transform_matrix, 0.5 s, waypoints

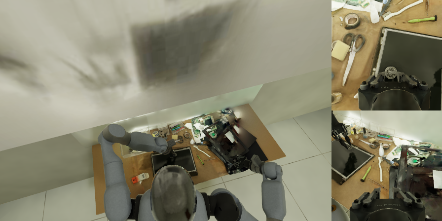R 333 -428 157, 51 50 -70, 70 -71 0, 28. L 423 -44 42, 13 -35 -93, -94 -35 0, 29. Camera -92 13 1389, 57 0 -82, -3 -100 -2
right matrix: 0.495 0.703 0.511 0.333 0.491 -0.711 0.503 -0.428 0.717 0.001 -0.697 0.157; gripper: 0.028
left matrix: 0.327 -0.936 0.128 0.423 -0.867 -0.351 -0.353 -0.044 0.376 0.004 -0.927 0.042; gripper: 0.029

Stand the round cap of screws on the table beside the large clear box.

right matrix: 0.192 0.975 0.112 0.366 0.829 -0.223 0.514 -0.391 0.526 -0.006 -0.851 0.095; gripper: 0.027
left matrix: 0.321 -0.939 0.123 0.385 -0.867 -0.344 -0.360 0.114 0.380 0.009 -0.925 0.044; gripper: 0.023
